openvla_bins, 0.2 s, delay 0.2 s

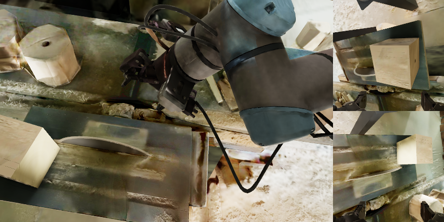R -54 -35 512, -56 28 78, -76 -54 -35, 88. L -505 17 503, 49 26 83, -84 -12 53, 88. Camera 760, 5 -50 -87

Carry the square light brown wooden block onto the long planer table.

119 131 130 126 125 130 255 128 130 131 127 132 130 255
